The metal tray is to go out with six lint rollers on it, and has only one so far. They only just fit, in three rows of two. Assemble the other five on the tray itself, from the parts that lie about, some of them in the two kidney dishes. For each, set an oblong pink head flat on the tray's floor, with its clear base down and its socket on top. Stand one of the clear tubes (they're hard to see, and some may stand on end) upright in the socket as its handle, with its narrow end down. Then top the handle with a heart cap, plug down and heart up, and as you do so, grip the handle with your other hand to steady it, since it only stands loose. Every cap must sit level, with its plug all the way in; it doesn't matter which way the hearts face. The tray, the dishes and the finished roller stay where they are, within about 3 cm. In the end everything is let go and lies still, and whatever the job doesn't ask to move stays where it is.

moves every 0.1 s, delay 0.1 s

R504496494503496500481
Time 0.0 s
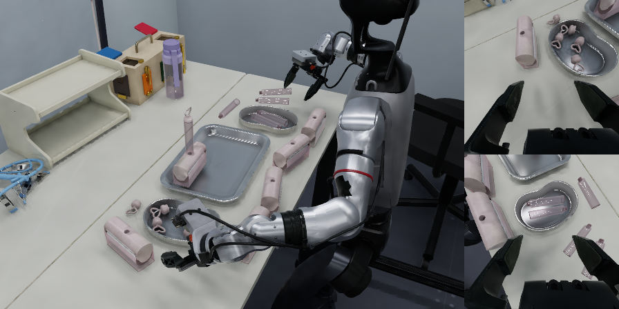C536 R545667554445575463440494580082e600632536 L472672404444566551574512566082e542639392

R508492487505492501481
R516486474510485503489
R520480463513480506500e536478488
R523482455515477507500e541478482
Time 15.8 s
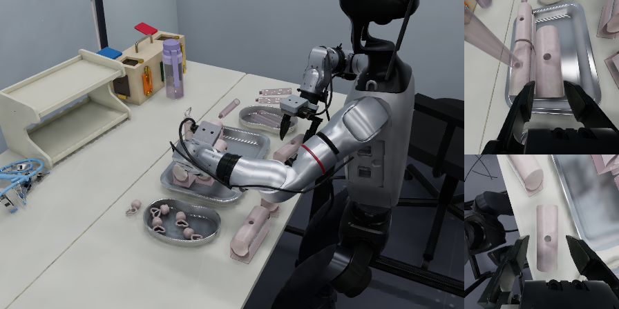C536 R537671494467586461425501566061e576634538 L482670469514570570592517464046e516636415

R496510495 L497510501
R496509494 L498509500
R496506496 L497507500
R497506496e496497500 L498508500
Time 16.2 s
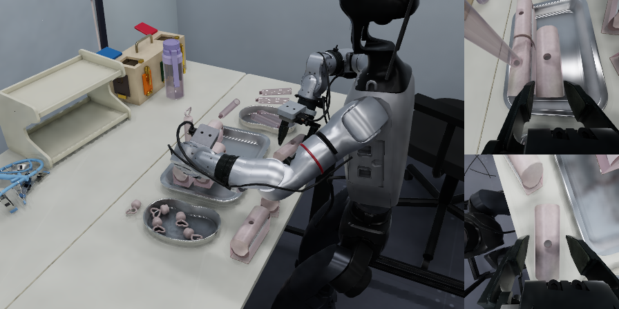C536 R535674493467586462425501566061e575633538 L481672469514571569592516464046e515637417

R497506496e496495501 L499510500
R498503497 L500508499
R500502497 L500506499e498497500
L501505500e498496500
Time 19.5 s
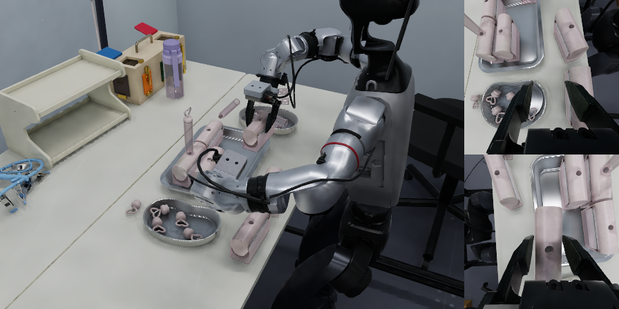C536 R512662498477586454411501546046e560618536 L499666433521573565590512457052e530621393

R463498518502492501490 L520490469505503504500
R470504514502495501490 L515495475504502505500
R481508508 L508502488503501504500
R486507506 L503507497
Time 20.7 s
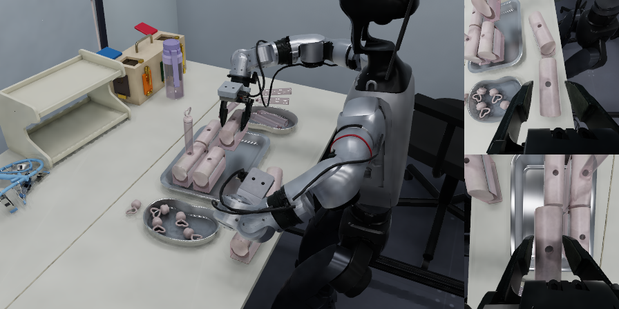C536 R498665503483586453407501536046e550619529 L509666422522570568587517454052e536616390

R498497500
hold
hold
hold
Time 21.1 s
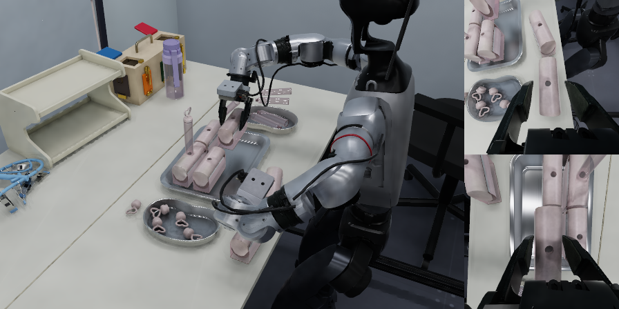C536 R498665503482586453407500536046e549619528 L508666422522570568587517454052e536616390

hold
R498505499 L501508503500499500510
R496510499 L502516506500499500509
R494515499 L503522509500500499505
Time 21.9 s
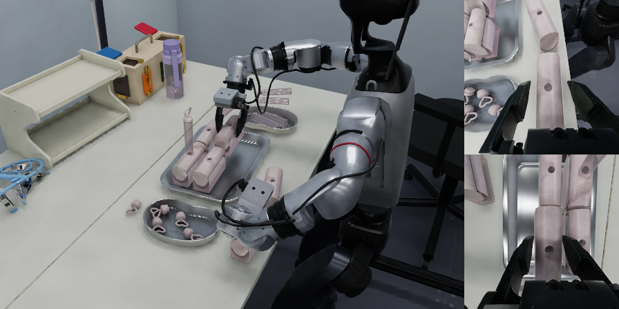C536 R495670502482586453407500536046e547622526 L509674425521570568588516456060e536621389

R498512502 L501504503
R499510501 L501503503
R500510501 L500502503
R501511501 L500501503
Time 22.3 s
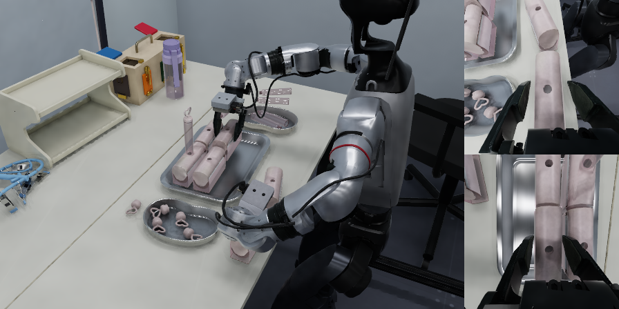C536 R494673502482586453407500537046e546624524 L509676425522570568588516456060e536623390

R502509501 L500500502
R501507501
R501506501 L500499502
R502505501
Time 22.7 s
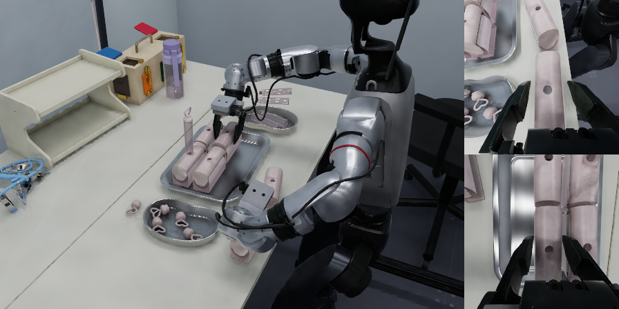C536 R494675502481586453407500537046e546625523 L509676425522570568588516456060e536623390

R502504501
R502503501
R502503500
R502503500
R502502500
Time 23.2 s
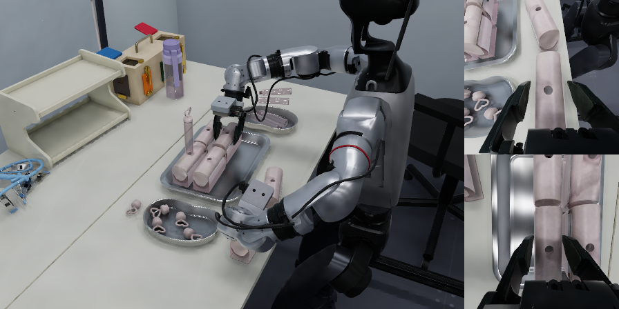C536 R494675502482586453407500537046e546625523 L509676426522570568588516455060e536623390

R501502500
hold
hold
hold
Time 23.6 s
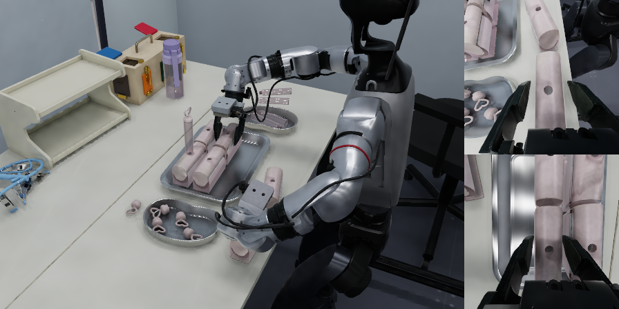C536 R494676502482586453407500536046e546625523 L509676426522570568588516455060e536623390

R501500500500501500514 L500500500500500500470
R501500500500501500507 L500500500500500500470
L500500500500500500483
L500500500500499500486
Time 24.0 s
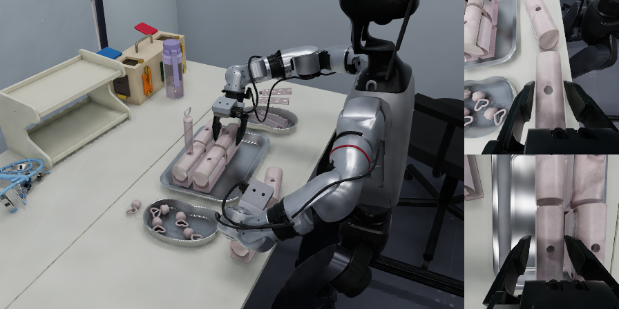C536 R495676502482587453407500537053e546625523 L509676426522570568588516455046e536623390

L500500500500499500486
L500500500500499500486
hold
hold
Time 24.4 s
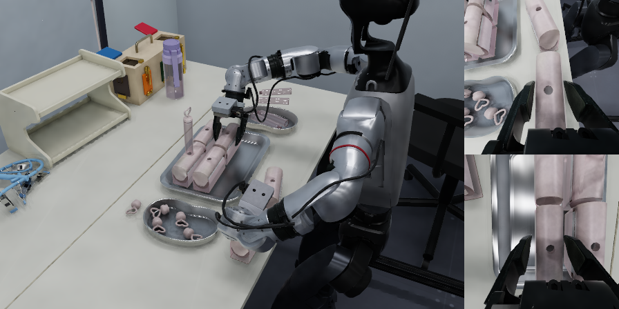C536 R495676502482587454407500537052e546625523 L509676426521570568588516456046e536623390

hold
R500498501
R500496502
R502491504 L500498499
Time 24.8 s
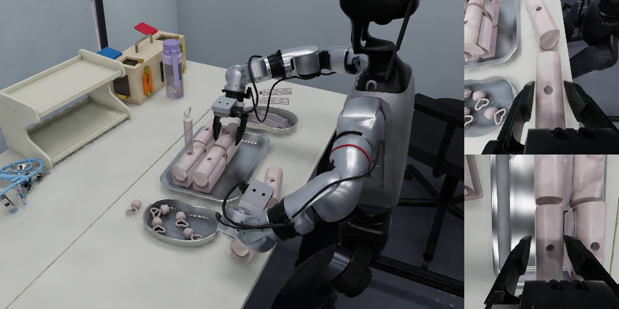C536 R495676503481587454407500537052e546625524 L509676426521570568588516456046e536622390

R502487505 L500495499
R503483506 L496477502
R503481506 L493460506
R507476513497501502500 L486449522500498499490
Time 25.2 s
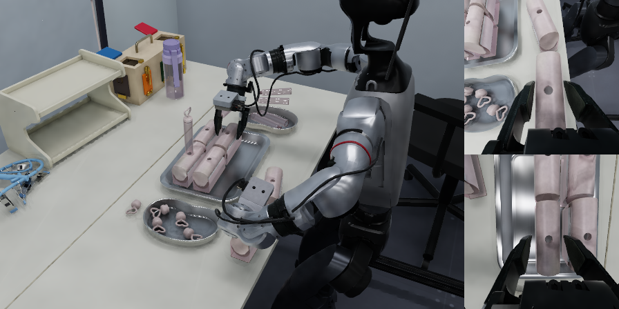C536 R496672505481587454408500538052e548623527 L509672425521571567589515456046e536619390

R511472518496503504500 L480447539502496498490
R520473530490510509500 L480452550503497498490
R528478532484513513500 L485460553503499498490
R532482535480517517500 L495479559502503499490
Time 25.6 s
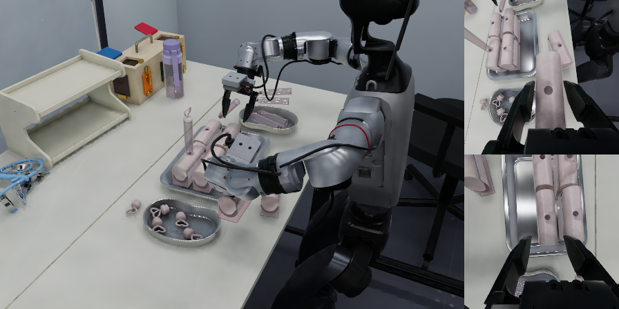C536 R502664516472583451412498547052e558620534 L502654438520570568590515458046e532610393

R530480532479517521500 L502496564501505501490
R528477534479519523500 L505516563498500500490
R526476538479520524500 L501525560496493500490
R524472540481519524500 L498531546496491500490
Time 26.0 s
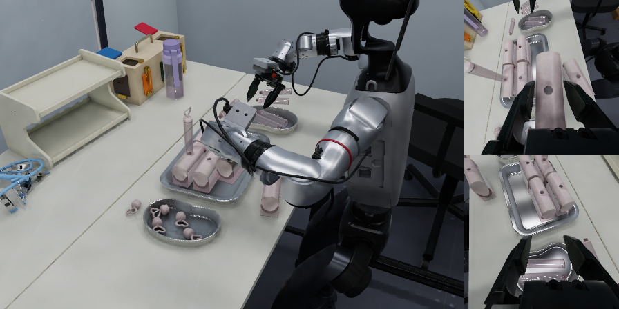C536 R516662531444563446428497570052e581620542 L502652461522567571588518457046e525621397

R523471543482520523500 L495532535496491501490
R520473541486518519500 L494526520497495502490
R518476536488515516500 L494518511498498502490
R513481527493511512500e511506497 L494509504
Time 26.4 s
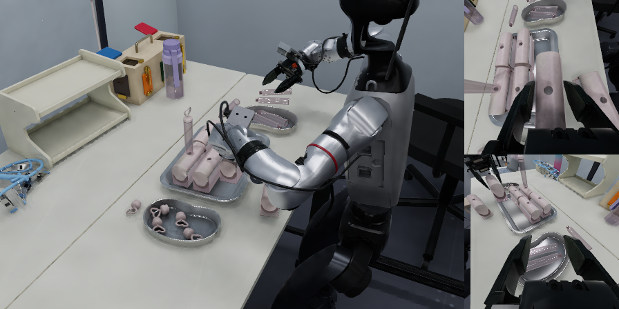C536 R525656544421537451447500585052e592620541 L501663473517570570592514464046e520629404

R510487521495508509500e508506498 L496501504
R505491512498504505500 L499497504502502503490
R501493508500502503500 L499495504502502503490
R501497504 L499495504502502503490
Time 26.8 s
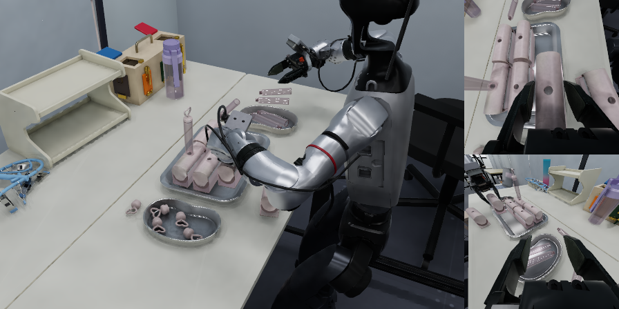C536 R528652550415527455454501589052e595622540 L501665472516571569593513465046e520630405

R501498504 L499495504502502502490
R502499503 L499496504
R502499503 L499497503
R501499502 L499498501
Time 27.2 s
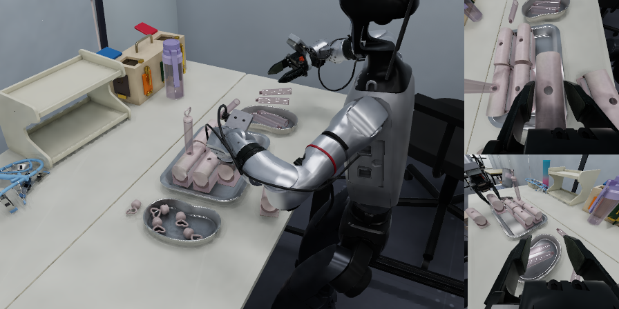C536 R528652551414526456454500589052e595622540 L500664473516570570592515464046e520630405

hold
hold
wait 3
L499505501
L497510502
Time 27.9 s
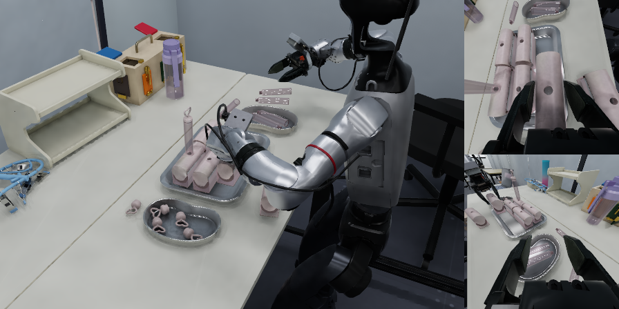C536 R528652551414526456455500589052e595621540 L500664473516570570592516464046e519631405

L496516502
L496520501
L497517500
L498516499
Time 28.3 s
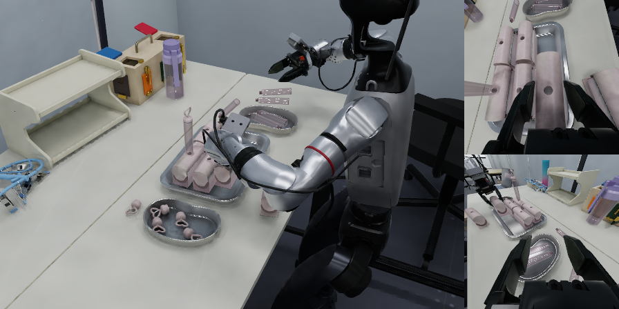C536 R528652551414526456455500589052e595621540 L498668475515569571592517464046e519633407

L499514499
L500514500
L500512499
L501512499
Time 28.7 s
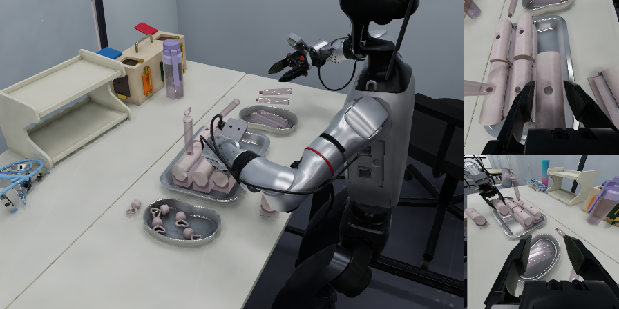C536 R528652551414526456455500589052e595621540 L497671475515569571592517464046e519635408

L501512499
L502509499
L502508498
L503507498
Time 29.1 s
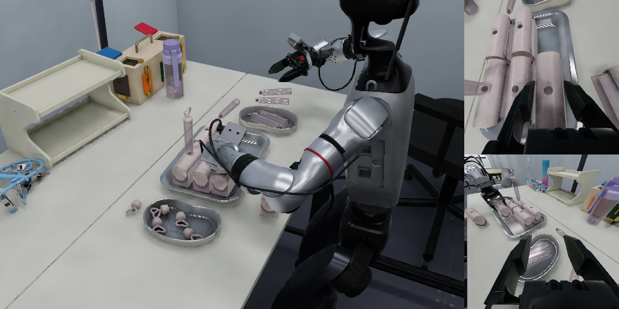C536 R528652551414526456455500589052e595621540 L497674475515569570592517464046e519636409

L503506499
L503505499
L503504499
L503504499
L503504499
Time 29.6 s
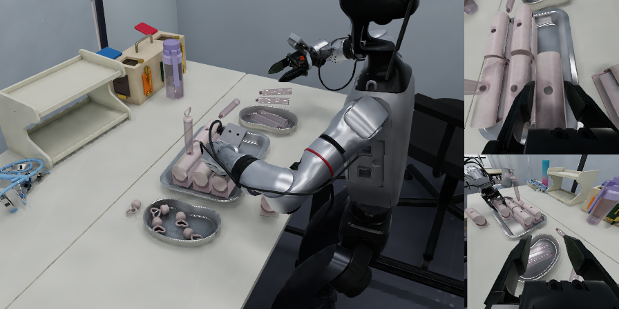C536 R528652551414526456455500589052e595621540 L497675475515569570592517464046e519636409

L502503500
L502502500
L501502500
L501502499
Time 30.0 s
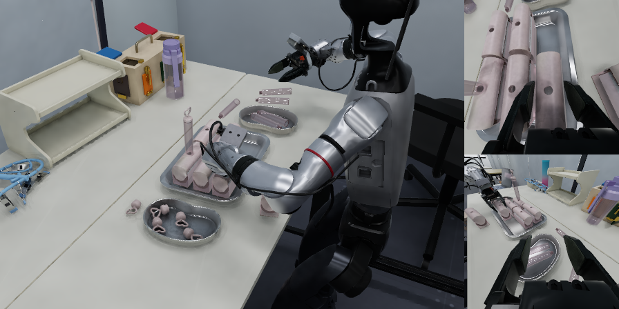C536 R528652551414526456455500589052e595621540 L497675475515569570592517464046e519636409

L501502499
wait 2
L501501499499500500514
L501501499499500500506
hold
L498497501
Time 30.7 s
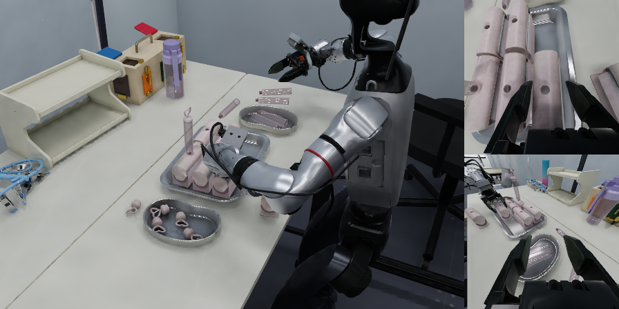C536 R528652551414526456455500589052e595621540 L498676475516570570592515463053e520636409

L498498501
L498498500
L498498501
L498498501
L499498501
L499497498
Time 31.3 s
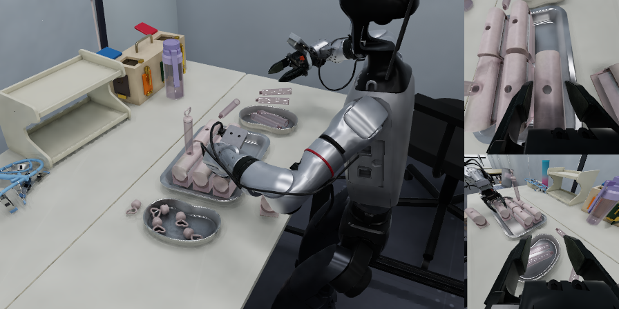C536 R528652551414526456455500589052e595621540 L498676475516570569592516463052e519636409

L498495496
L498491492
L499487490
L500482485
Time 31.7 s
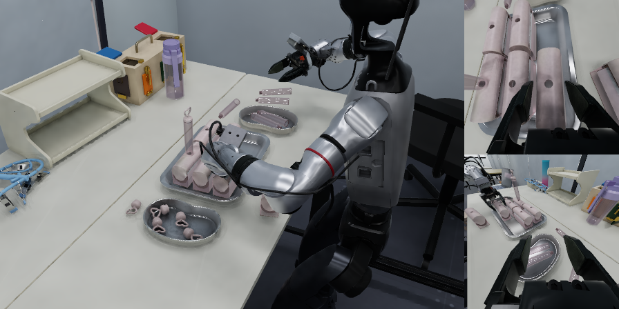C536 R528652551414526456455500589052e595621540 L497674473514571569592517464052e520634407

L500479481502500499500
L513478475504494500500
L525478471505488502500
L544479481505488502500
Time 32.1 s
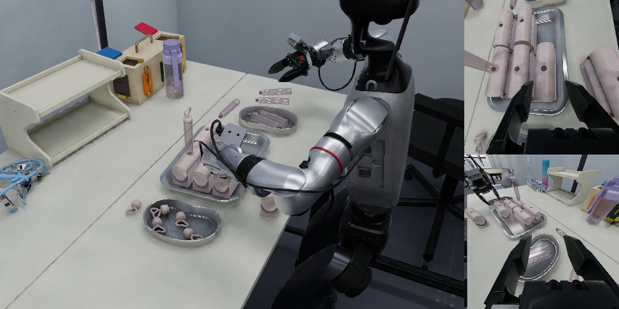C536 R528652551414526456455500589052e595621540 L498668463510571570593517469052e524627400

L553480494505490502500
L556484504504493500500
L554486508504496497500
L535492515506497498500
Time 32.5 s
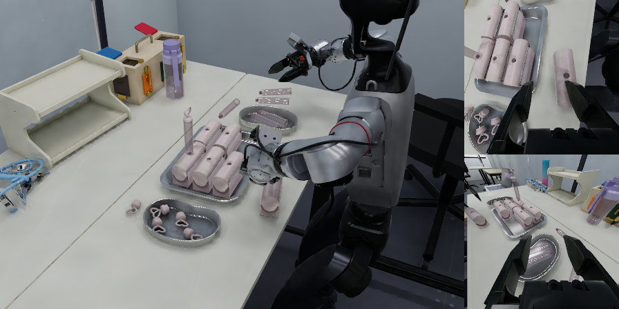C536 R528652551414526456455500589052e595621540 L515665456500574568596519479052e534606393

L522505512506495495500
L510513506502496496500
L502511501
L499508497496500502500e504517492
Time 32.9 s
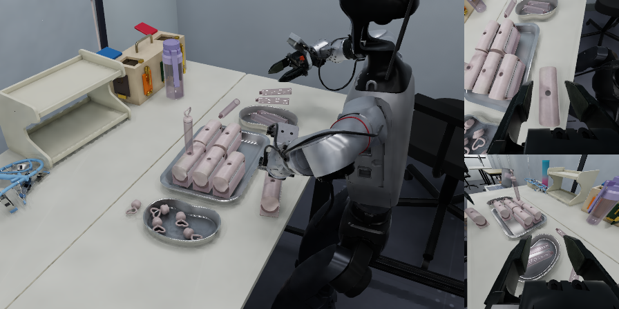C536 R528652551414526456455500589052e595621540 L523664461500567574597517484052e534605393

L501507494495500500500e499500501
L504508494497499497500
L503505497499499497500
L503504498
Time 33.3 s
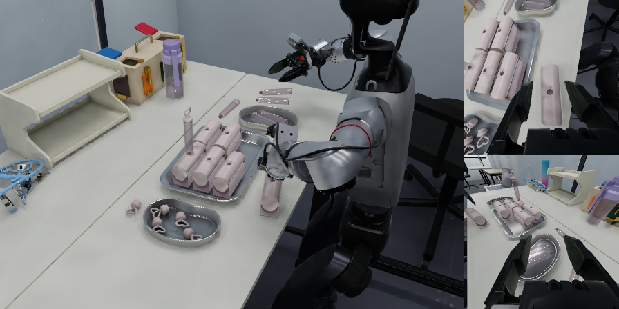C536 R528652551414526456455500589052e595621540 L522665461499569572597519483052e534609391

L502504497
L501503498
hold
hold
